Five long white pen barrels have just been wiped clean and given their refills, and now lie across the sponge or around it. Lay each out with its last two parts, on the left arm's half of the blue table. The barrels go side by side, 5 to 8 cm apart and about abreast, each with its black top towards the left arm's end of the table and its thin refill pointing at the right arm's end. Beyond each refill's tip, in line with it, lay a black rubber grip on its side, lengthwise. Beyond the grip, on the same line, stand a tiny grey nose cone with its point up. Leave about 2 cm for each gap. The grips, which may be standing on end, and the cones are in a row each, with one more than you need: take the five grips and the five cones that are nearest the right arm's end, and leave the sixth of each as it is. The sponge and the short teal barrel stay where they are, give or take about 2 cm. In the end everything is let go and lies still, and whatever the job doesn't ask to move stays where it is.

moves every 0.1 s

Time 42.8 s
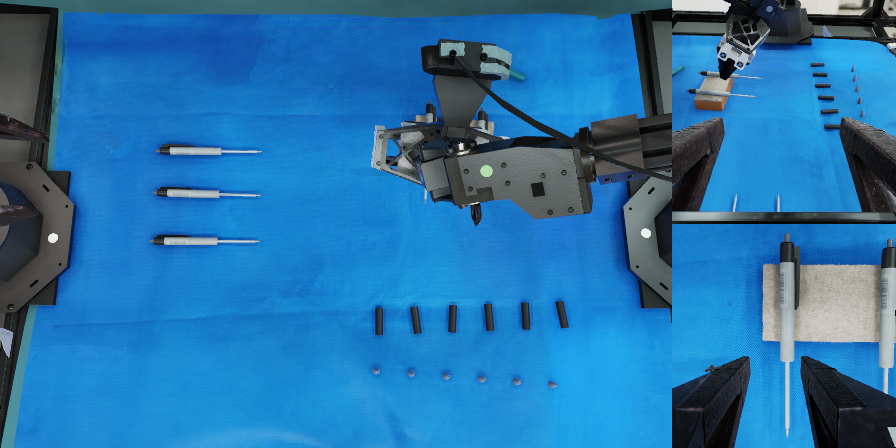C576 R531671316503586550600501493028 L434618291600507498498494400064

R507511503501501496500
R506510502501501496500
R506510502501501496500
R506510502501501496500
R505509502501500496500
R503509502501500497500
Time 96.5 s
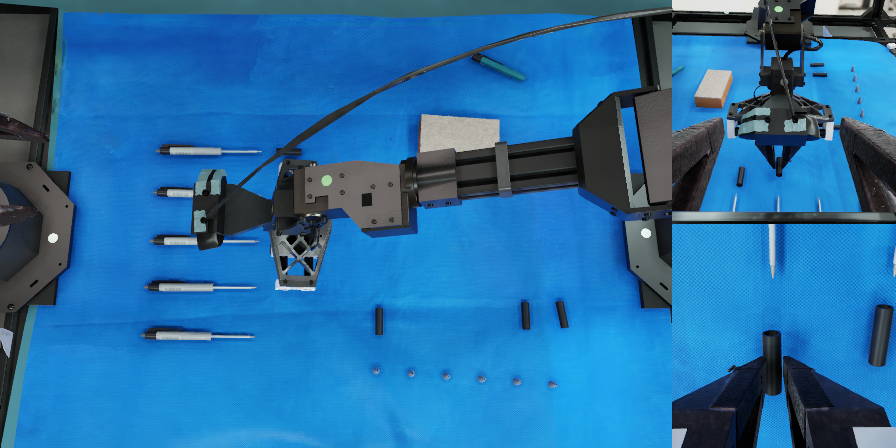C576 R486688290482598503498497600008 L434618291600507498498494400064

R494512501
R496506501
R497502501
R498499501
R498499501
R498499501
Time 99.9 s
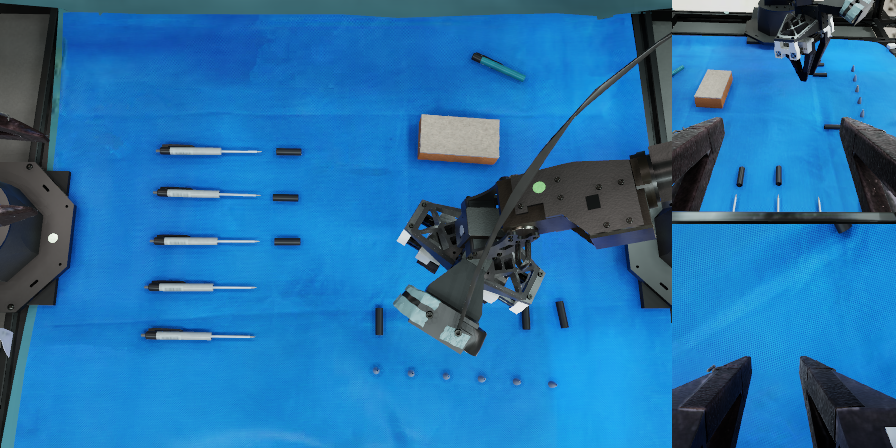C576 R536674274487598485412496547026 L434618291600507498498494400064

R565509477500467498500
R563511478500468498500
R554513482500474498500
R546514485500478497500
R533516490501485497500
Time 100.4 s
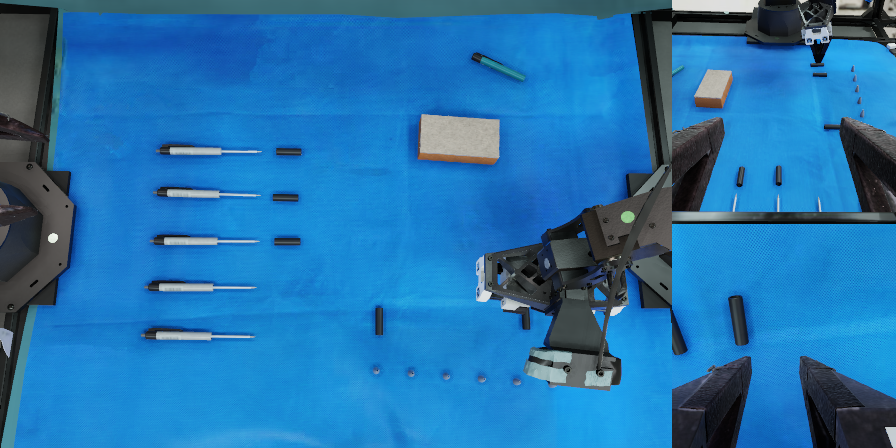C576 R557677266494598481400495507026 L434618291600507498498494400064

R524517493501491497500
R515514496500496497500
R510509498500497497500
R508507499500499497500
R507506499
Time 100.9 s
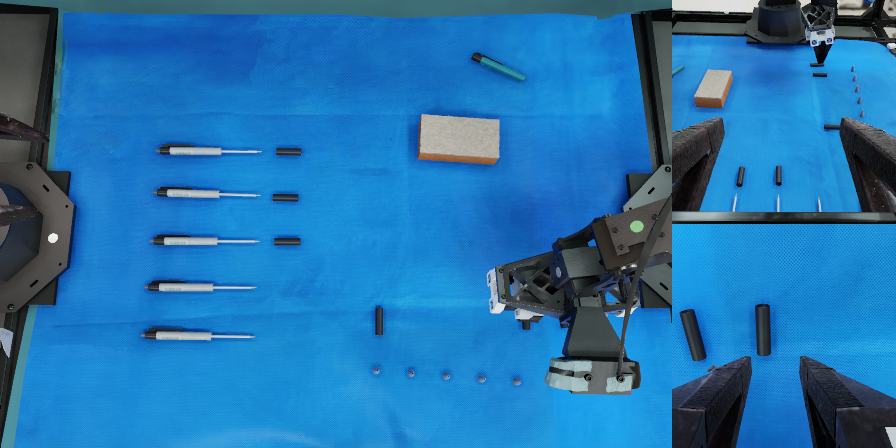C576 R560679265495598481400495501026 L434618291600507498498494400064

R507506499
R507507499
R505505499
R504504499
R502503499
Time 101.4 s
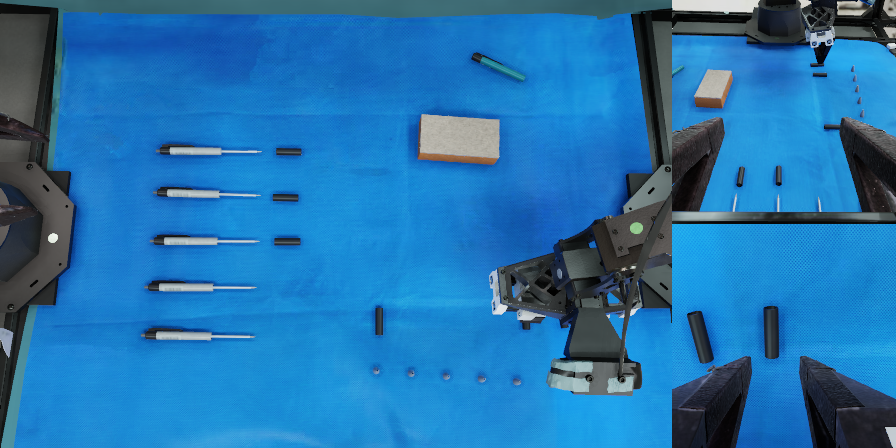C576 R562680265497598481400497501026 L434618291600507498498494400064

R502503500
hold
hold
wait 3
R500508500
R499515499
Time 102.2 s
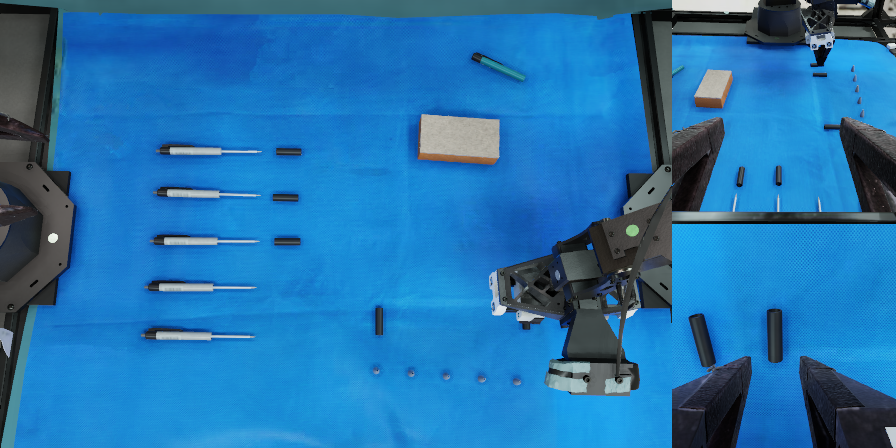C576 R562682265498598481400498501026 L434618291600507498498494400064

R499520500
R499521500
R500518500
R500514500
R499509500
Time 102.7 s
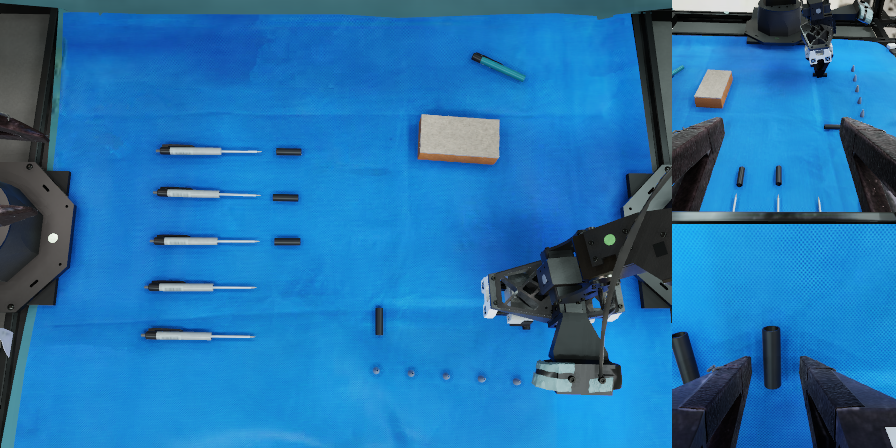C576 R562690264497598481400498501026 L434618291600507498498494400064

R500506501
R500503501
hold
hold
hold
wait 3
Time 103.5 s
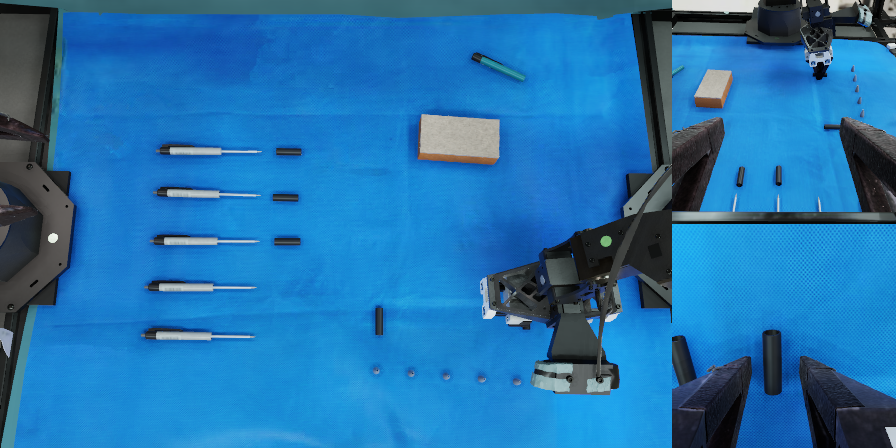C576 R562691264498598481400498501026 L434618291600507498498494400064

R500500501501500500473
R499500500501500500473
R499500500500500500486
R500500499500500500492
R500500499500500500492
R500500500500500500492
R500495500
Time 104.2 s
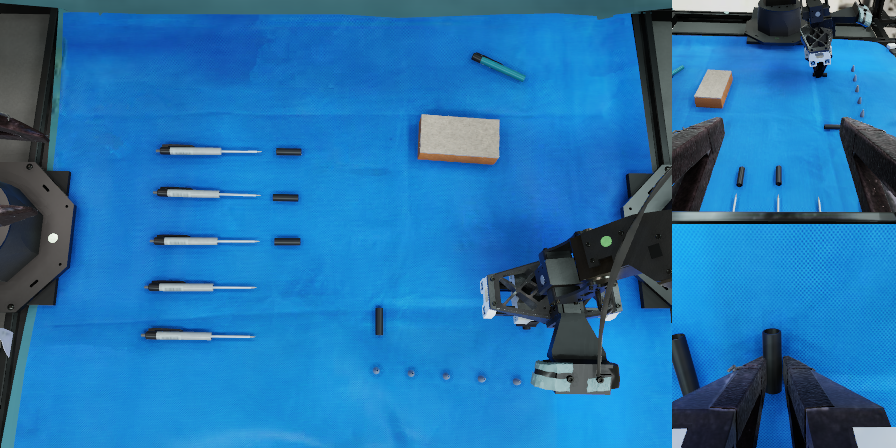C576 R562691265498598481400498500008 L434618291600507498498494400064

R500489499
R500483499
R497478499
R495481498
R495485498
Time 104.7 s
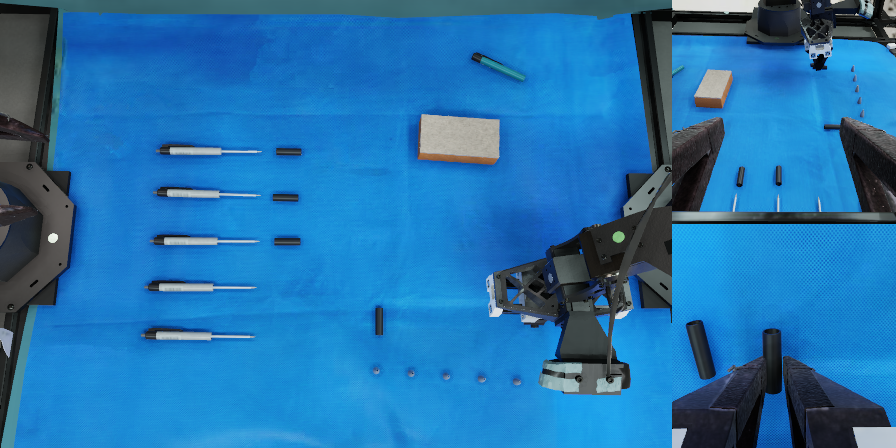C576 R563686265499598482400499500008 L434618291600507498498494400064

R496490498
R495493498
R495494498
R495494499
R495494498
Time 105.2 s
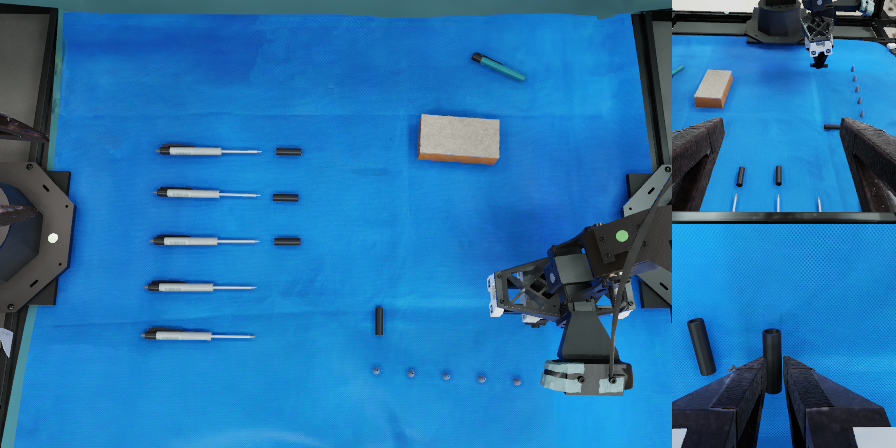C576 R563685265499598481400499500008 L434618291600507498498494400064

R496496499
hold
hold
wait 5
R494495500500503500492
R488489501500507500492
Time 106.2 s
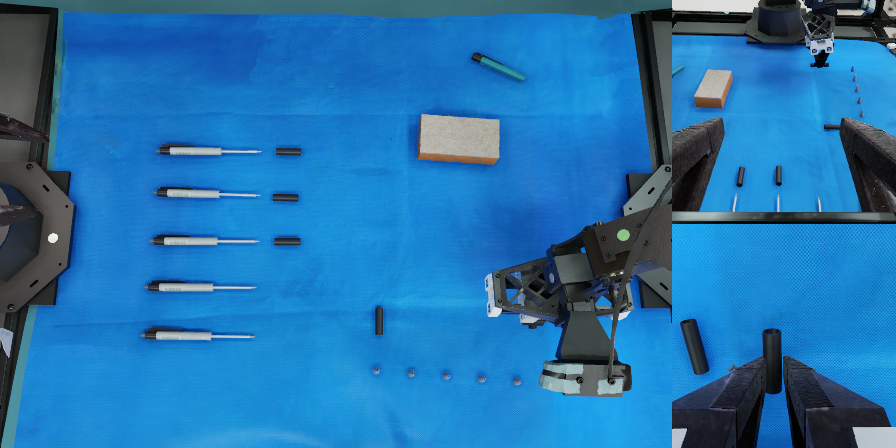C576 R561683264497598481400498502008 L434618291600507498498494400064

R470486504500517500492
R456487506500525500492
R444491510500531500492
R440495511500533500492
R437497510500533500492
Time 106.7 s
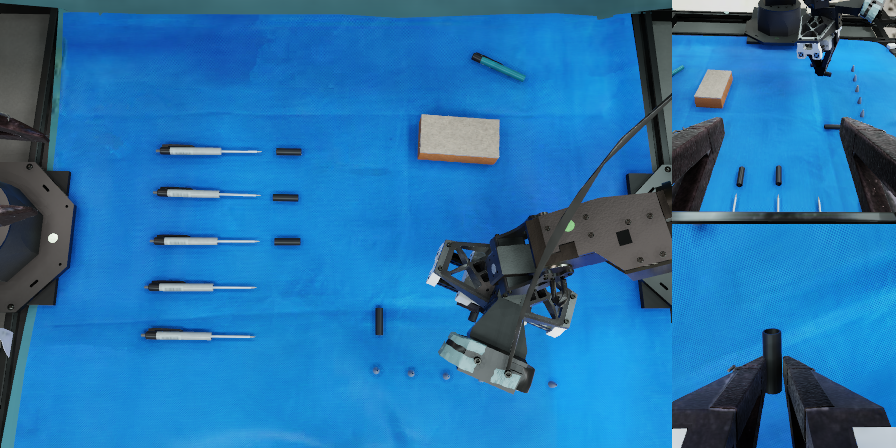C576 R543678266490598483408497538008 L434618291600507498498494400064

R436499510500534500492
R436501510500534500492
R436501511500534501492
R436504511500534501492
R434503511500534502492
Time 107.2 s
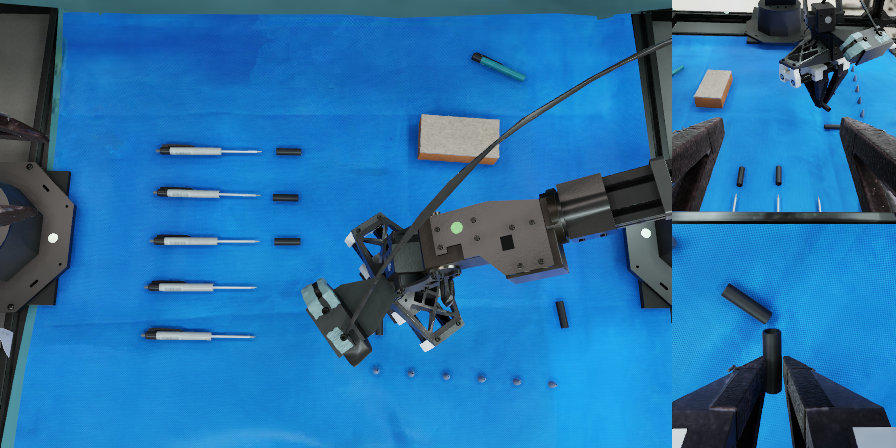C576 R513679270483598491446498584008 L434618291600507498498494400064

R435506511500534501492
R436508512500533501492
R442511511500530501492
R448514511501527501492
R462514508501519502492
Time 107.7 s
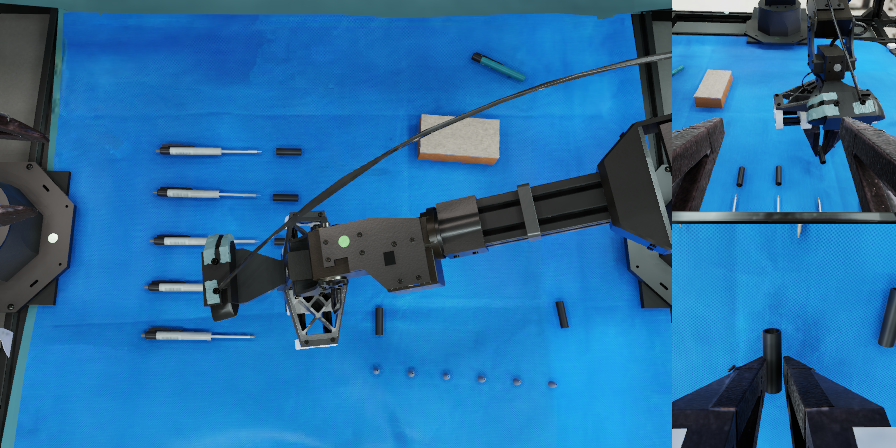C576 R490685273483598500491498600008 L434618291600507498498494400064

R475516507501512502492
R485511505500505502492
R492508506
R494501505
R495497505
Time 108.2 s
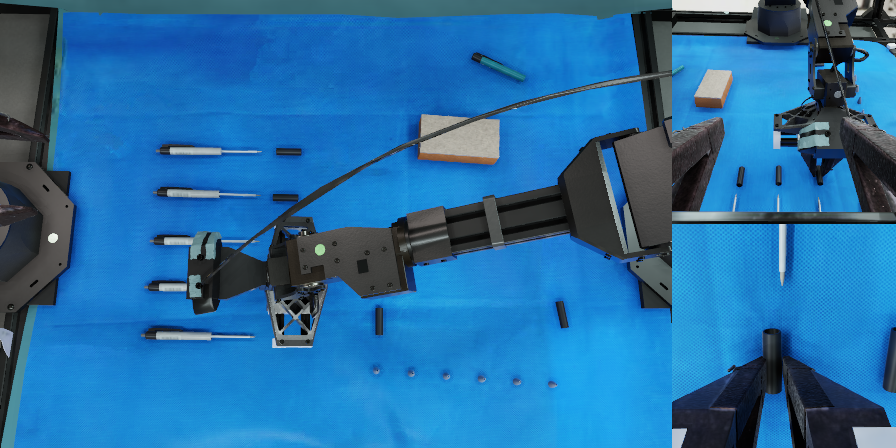C576 R486691273482598502497498600008 L434618291600507498498494400064

R496496505
R496497505
R496497505
R496496505
R497497504500501501520
R498496502500501501520
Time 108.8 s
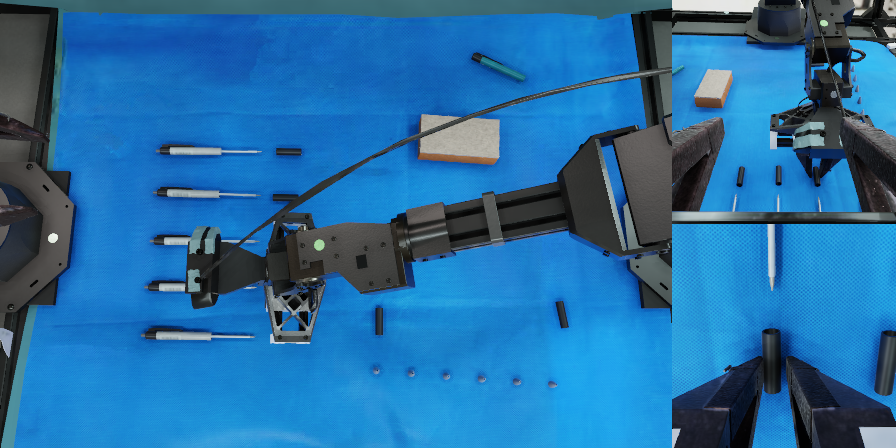C576 R485691275482598502498498600018 L434618291600507498498494400064

R499498500501500501515
R499498499
R499498499
R500498500
R500498498
hold
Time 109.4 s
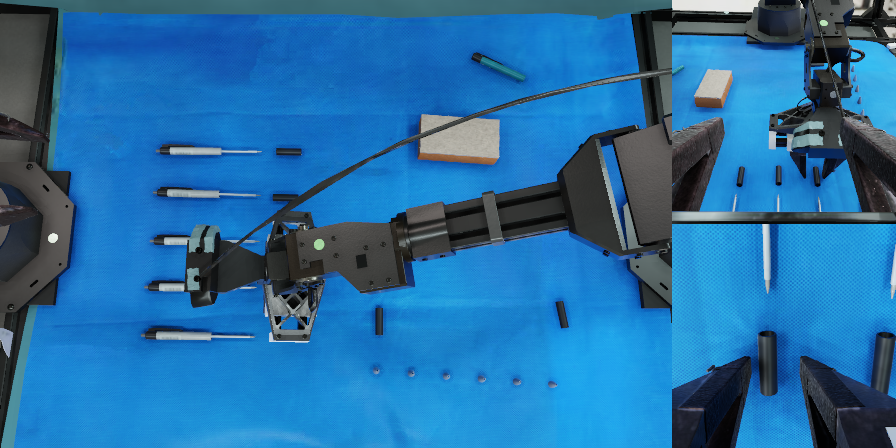C576 R485691275481598502499497600027 L434618291600507498498494400064

R500498499
hold
hold
hold
R500498500
hold
R500498499
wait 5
R500489499
R500479500
R511471498499505501500
R521465497499511502500
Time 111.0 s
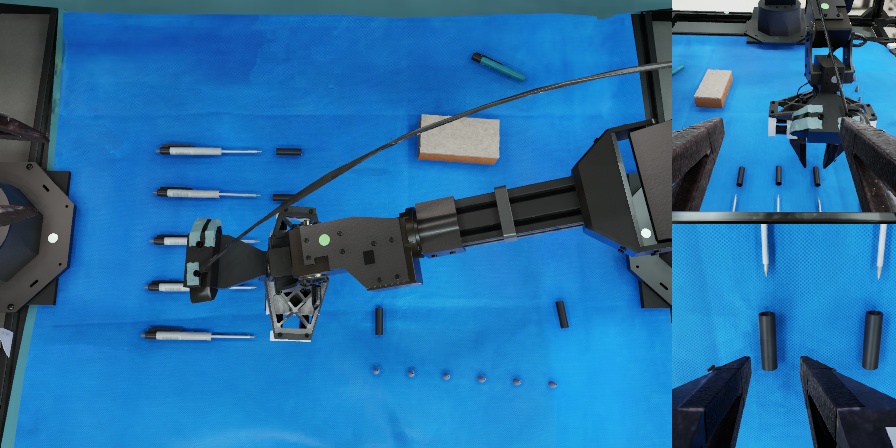C576 R487684275481598503503498600027 L434618291600507498498494400064

R541473495499518500500
R555482494500523499500
R562490494500525499500
R564495494500526499500
R565498495500526499500
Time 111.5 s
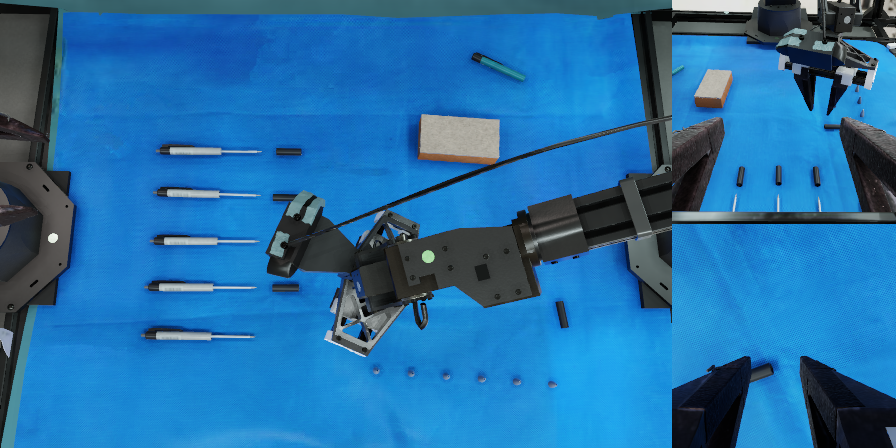C576 R511675271483598509542499591027 L434618291600507498498494400064

R565501496501526499500
R566503496501526498500
R566506495501526498500
R566508496501526498500
R566509497501526498500
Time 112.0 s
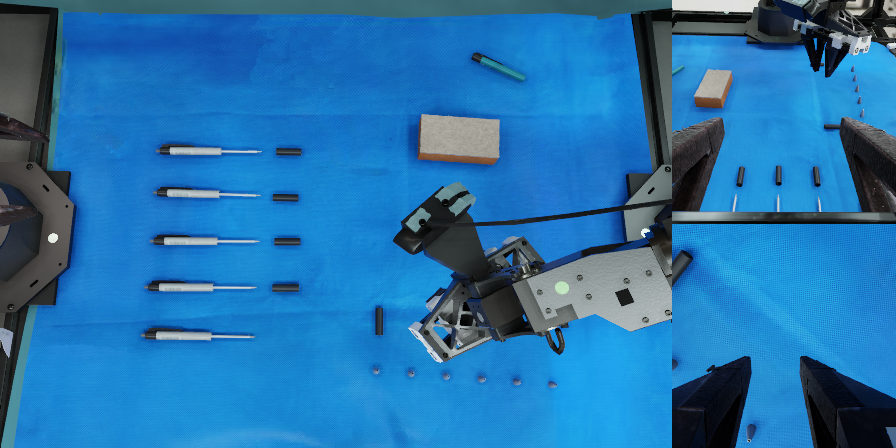C576 R539673267487598514577501563027 L434618291600507498498494400064

R567511497501525497500
R568512497501526496500
R566515498502525496500
R563516499502523496500
R553518500502519495500
